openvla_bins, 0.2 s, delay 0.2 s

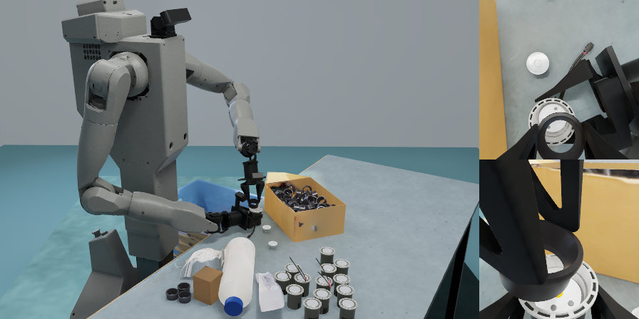R 66 222 1977, 80 -10 60, 60 28 -75, 52. L 57 163 1955, 9 99 -10, -97 7 -23, 39. Camera 929, 0 -94 -34

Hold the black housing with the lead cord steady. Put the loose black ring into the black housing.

128 128 128 128 128 128 125 133 129 128 128 128 127 99
